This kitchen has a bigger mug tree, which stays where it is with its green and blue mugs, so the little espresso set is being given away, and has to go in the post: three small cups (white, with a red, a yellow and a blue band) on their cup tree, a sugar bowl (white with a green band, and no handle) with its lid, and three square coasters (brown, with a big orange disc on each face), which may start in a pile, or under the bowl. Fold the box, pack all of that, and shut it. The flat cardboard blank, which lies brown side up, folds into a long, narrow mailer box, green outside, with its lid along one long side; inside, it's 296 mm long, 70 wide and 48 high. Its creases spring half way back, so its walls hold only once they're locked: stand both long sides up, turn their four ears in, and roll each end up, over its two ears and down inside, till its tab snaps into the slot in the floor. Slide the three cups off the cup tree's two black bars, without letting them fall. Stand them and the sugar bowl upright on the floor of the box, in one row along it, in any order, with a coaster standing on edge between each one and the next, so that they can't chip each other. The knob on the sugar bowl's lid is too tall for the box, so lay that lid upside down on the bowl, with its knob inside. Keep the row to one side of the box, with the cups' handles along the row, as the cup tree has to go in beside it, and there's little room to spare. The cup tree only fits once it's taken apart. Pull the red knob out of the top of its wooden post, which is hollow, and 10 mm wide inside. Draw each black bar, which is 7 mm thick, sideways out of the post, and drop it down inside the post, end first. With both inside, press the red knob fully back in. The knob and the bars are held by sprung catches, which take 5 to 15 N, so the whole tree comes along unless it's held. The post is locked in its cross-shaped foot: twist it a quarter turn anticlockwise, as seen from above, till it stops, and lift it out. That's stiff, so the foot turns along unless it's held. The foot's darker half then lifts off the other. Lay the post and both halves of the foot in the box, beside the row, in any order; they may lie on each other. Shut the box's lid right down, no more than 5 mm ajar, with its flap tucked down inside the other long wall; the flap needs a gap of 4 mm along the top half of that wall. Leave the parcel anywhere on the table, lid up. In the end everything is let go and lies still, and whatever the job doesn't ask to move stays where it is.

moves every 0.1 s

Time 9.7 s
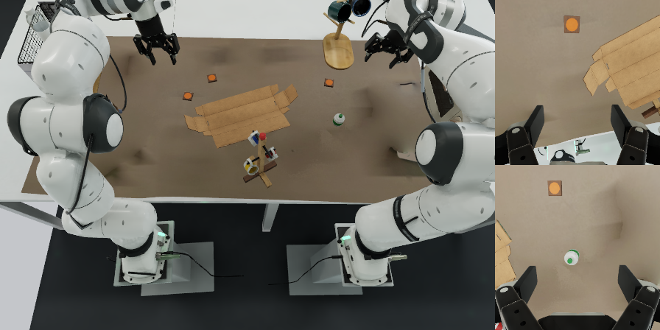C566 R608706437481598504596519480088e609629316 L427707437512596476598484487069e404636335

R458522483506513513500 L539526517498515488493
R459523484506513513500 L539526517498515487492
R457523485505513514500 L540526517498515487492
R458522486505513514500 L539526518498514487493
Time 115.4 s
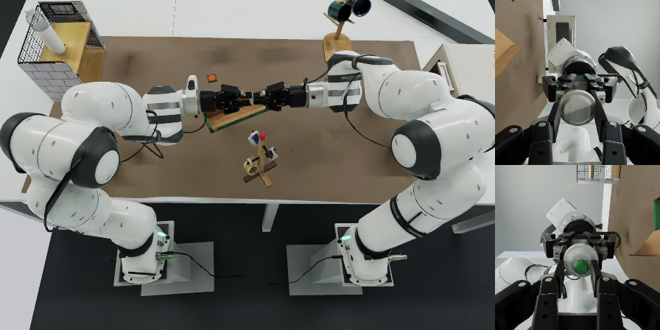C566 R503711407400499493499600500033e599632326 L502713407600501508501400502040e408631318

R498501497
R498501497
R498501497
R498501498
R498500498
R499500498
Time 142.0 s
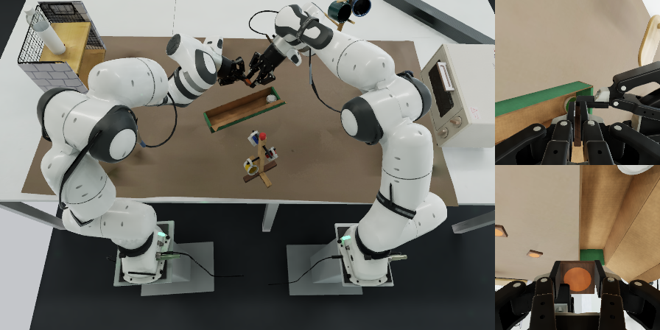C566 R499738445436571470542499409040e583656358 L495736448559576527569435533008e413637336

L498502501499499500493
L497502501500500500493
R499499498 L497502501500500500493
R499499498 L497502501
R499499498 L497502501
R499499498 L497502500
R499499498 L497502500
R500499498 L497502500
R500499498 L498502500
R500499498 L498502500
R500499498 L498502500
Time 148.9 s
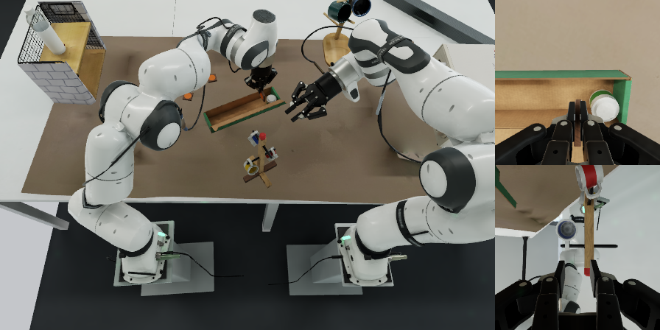C566 R531702382422542454551499414031e608628306 L510748442501600499591500542008e433655354

hold
hold
hold
hold
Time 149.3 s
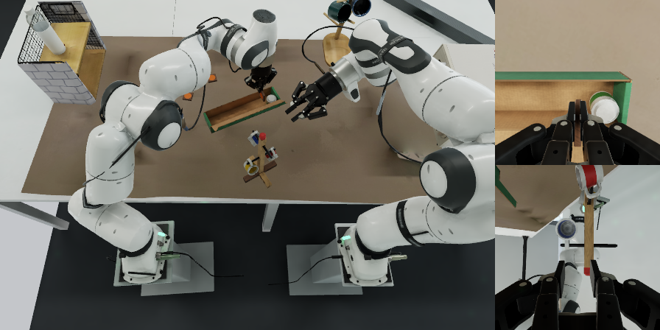C566 R531702382422542454551500414031e608628306 L510748443501600499590500543008e433656354

hold
hold
hold
R485503496 L500504499
R471506492 L500509499
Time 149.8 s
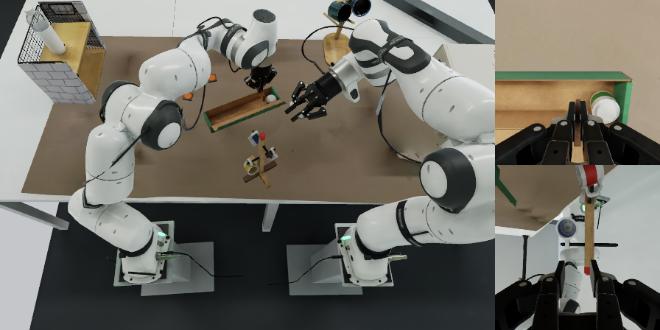C566 R529701382422541454551500414031e607628306 L510749442500600499590500543008e433656354

R458510489 L500514499
R464511491 L501513499
R463513490 L501517500
R462514491 L502521501
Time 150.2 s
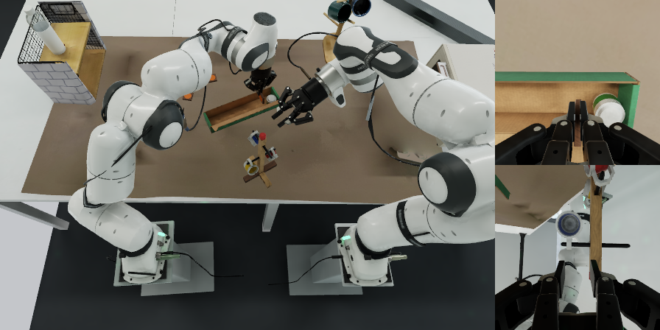C566 R519703378422541453552501415031e606628306 L510752442499600498590502543008e434657355

R471512494 L502517501
R473514493 L502518500
R475515493 L502517500
R481512496 L502516499
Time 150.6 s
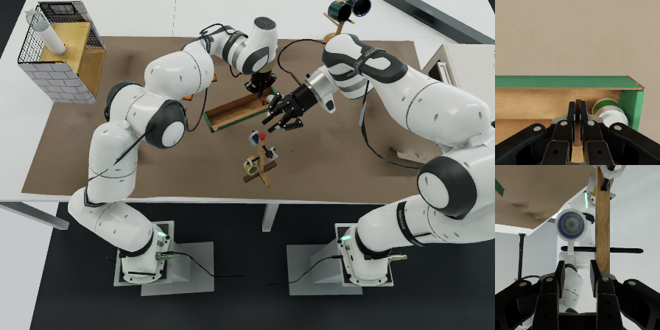C566 R512706374422541453552501415031e605628306 L510757442499600497590502543008e435659356

R486510499 L502515498
R491507502 L501511498
R493505504 L501508498
R493504505 L500504498
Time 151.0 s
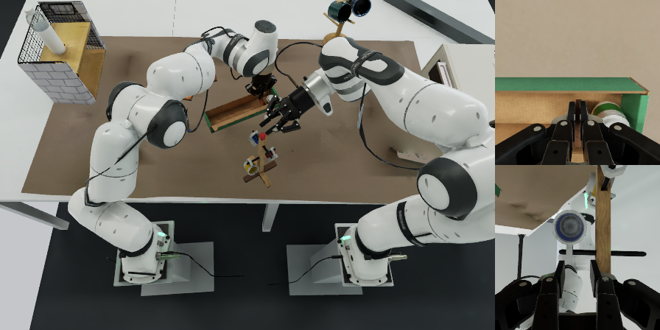C566 R510707374422541453552501414031e605628305 L511759442500600497591502542008e435660357

R493504505 L500503499
R494504504 L499503499
R495503503 L499503499
R496502502 L499502498
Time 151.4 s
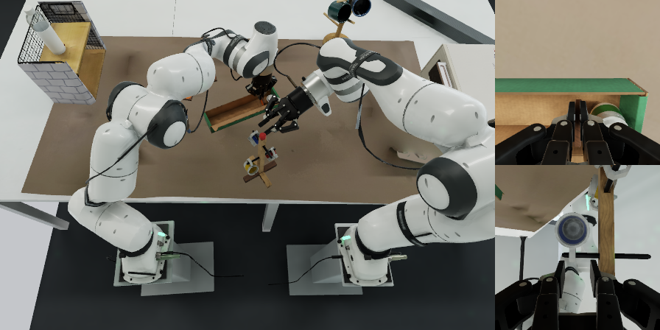C566 R510708374422542454551500414031e605628306 L511760443500600498591501542008e435660357

R497500503 L498500497
R498499503 L498499497
R499498503 L498498497
R499498502 L500499497
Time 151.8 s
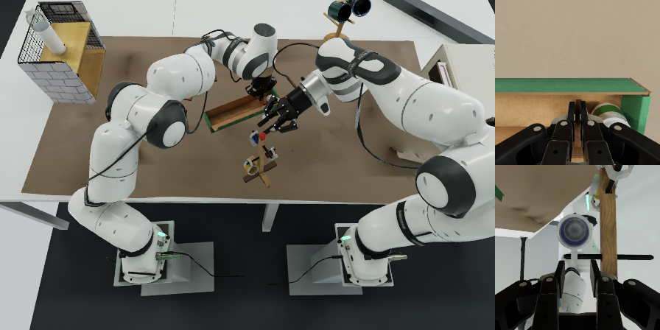C566 R509708374422542454551499414031e604628307 L511761442501600499590500543008e435659356

L501501497
L502502497
L502502498
L502502498
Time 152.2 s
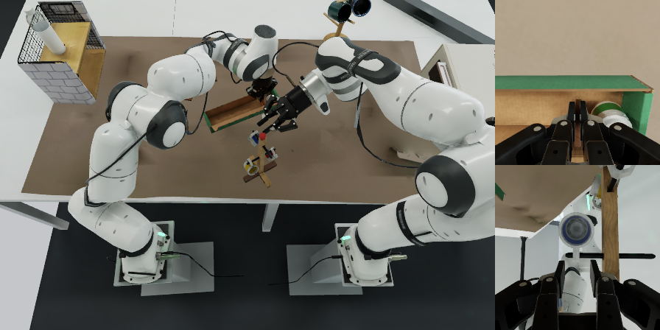C566 R509708375422542454551500414031e604628307 L512762441501600499590500543008e435659356

L502502499
L502503499
L502503499
L502502499
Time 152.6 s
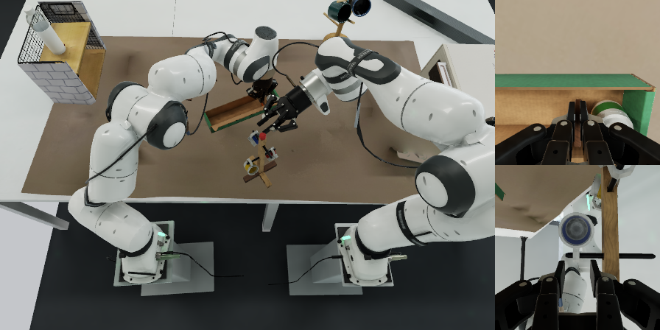C566 R509708375422542454551500414031e604628307 L512762441500600499590500543008e435659356

L502502500
hold
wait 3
L502501500500500501514
L502501500500500501514
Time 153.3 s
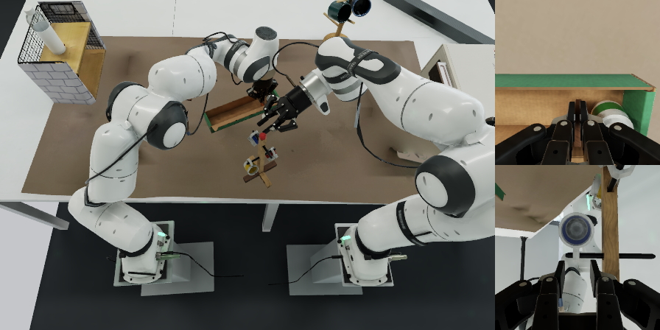C566 R509708375422542454551500414031e604628307 L512763440500600499590500543013e435659356

L501501500500500500514
hold
hold
hold
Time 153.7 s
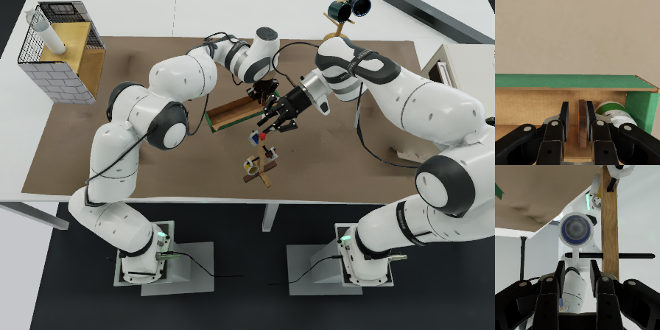C566 R509708375422542454551499414031e604628307 L512763440500600499590500543022e436659356

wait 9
L502495500
L502490500
L502485500
L502481500
L501472498
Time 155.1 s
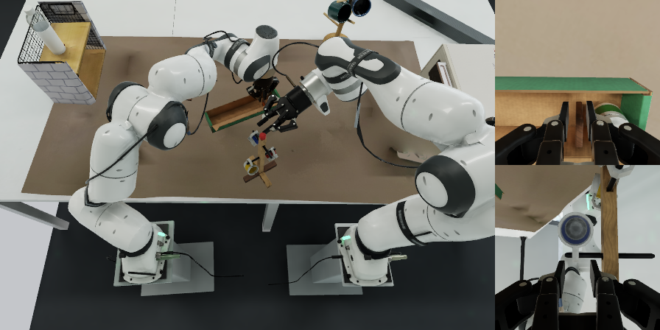C566 R509708375422542454551499414031e604628307 L513761442501600501590499543022e435659356

L499465496
L484465497498504501505
L471469499498507501505
L469478499497508501505
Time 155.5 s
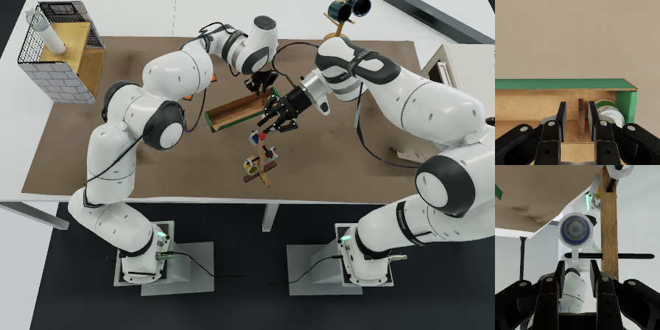C566 R509708375422542454551499414031e604628307 L509752444500600502591499541027e433656354

L461487498497510501508
L457494496497511500508
L453497494497513500508
L464497492497510499500
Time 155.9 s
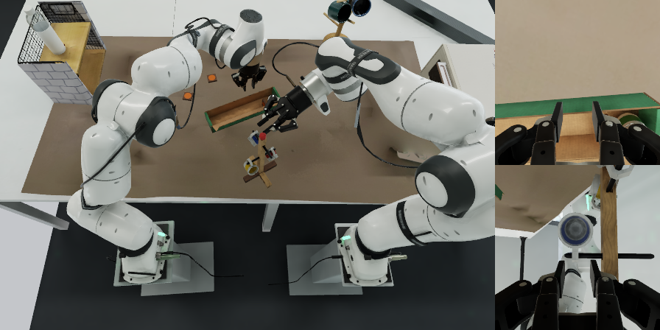C566 R509708375422542454551499414031e604628307 L499751448499600501594501534035e429654354

L464496492498510498508
L464495493498511498508
L459495494498513498507
L468495493498510498500
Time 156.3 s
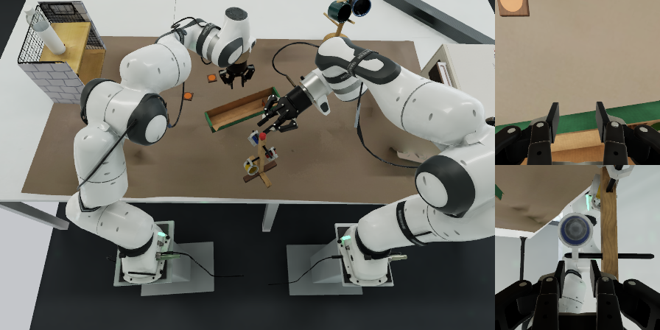C566 R509708375422542454551499414031e604628307 L485751450498600501597502523043e424651353

L467495494498510497508
L465496494498511497508
L460496496498512497507
L469496494498510497500
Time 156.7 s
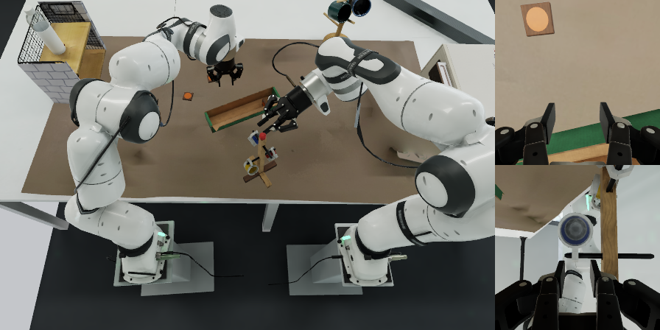C566 R509708375422542454551499414031e604628307 L475752452498600500599502515051e420649352

L468496495499510498505
L466495495499511498505
L461496496499512498505
L469495495499510497500
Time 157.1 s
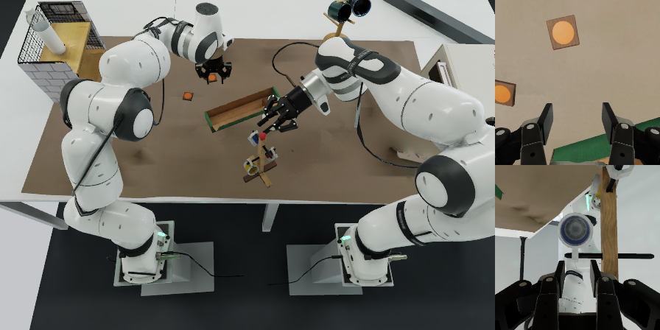C566 R509708375422542454551499414031e604628307 L462752455498600500600502505056e416647352

L467495496499510497500
L465496496499511497500
L462496497499511498500
L469496496499509498500
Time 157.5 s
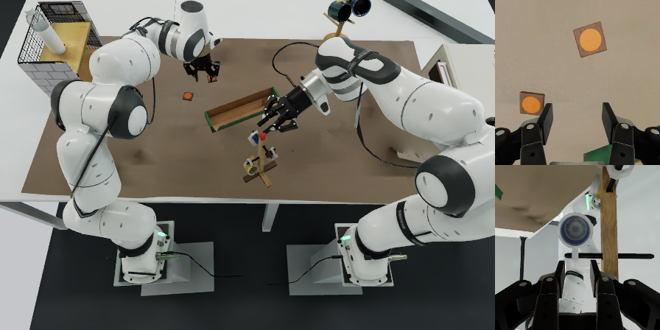C566 R509708375422542454551499414031e604628307 L453752457498600500600502496056e413646351

L473498496499508498500
L478499495499508497500
L480500495499508497500
L482500495499507497500
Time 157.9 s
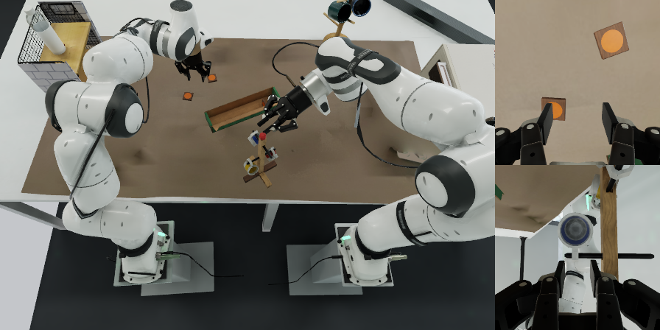C566 R509708375422542454551499414031e604628307 L443753459498600500599502489056e410646351

L487499494500505498500
L493502493500504498505
L498504492500503498505
L500506491499503498500
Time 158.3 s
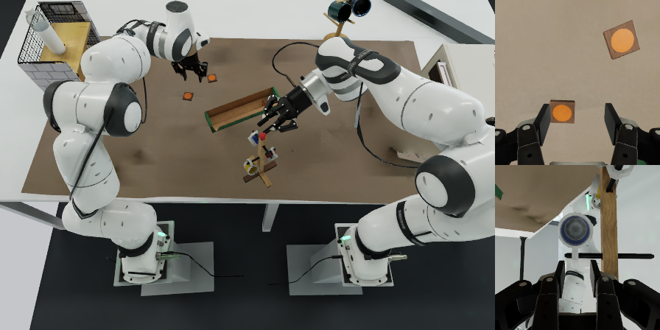C566 R509708375422542454551499414031e604628307 L441754459498600500599502487061e409646352

L499506492499502498500
L499507494500502498500
L499508495500502498500
L500506495500502498500
